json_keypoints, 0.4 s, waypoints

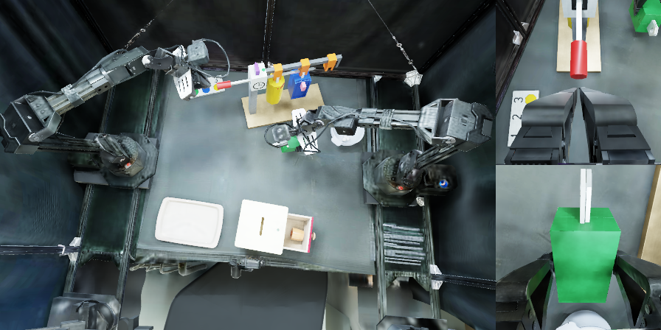R 94 -119 91, 1 22 -98, 94 33 8, 55. L 197 176 258, 18 -62 -76, -96 -28 0, 0. Camera -275 21 1054, 27 2 -96, 7 -100 0
{"right": {"points": [92.9, -144.6, 207.8, 59.0, -130.7, 87.6, 129.4, -106.5, 93.8]}, "left": {"points": [175.2, 250.2, 349.8, 187.2, 173.2, 258.0, 206.4, 178.8, 258.0]}}

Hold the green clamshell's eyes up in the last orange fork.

{"right": {"points": [104.5, -199.3, 221.4, 99.9, -133.2, 119.9, 133.9, -134.0, 123.6]}, "left": {"points": [175.4, 250.1, 349.7, 187.2, 173.2, 257.9, 206.4, 178.8, 257.9]}}
